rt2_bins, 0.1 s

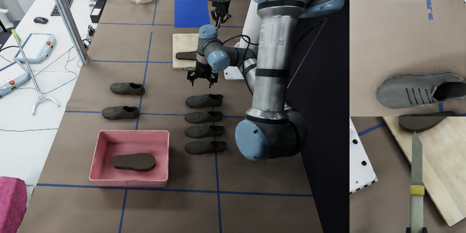R 153 -252 100, 12 23 -97, 88 -47 0, 17. L 281 309 139, 1 3 -100, -99 13 0, 82. Camera 382 1123 1031, 2 -57 -82, -100 -3 -1

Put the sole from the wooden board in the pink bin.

0 128 128 128 128 128 128 254 132 117 122 127 128 143 15
